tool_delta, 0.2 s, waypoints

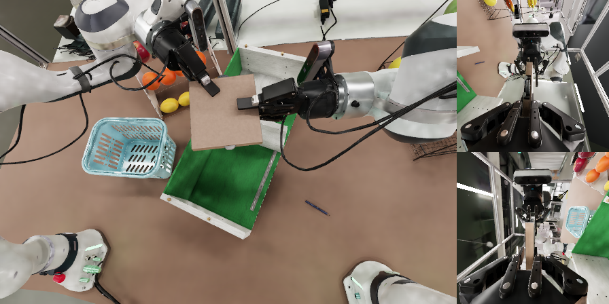R -31 363 218, -99 -12 -9, -13 99 8, 26. L -95 359 259, 64 14 -76, 13 -99 -7, 16. Camera 845, -16 93 32, 99 17 0

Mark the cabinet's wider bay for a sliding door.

R500500500499500500523 L500501501500500499484
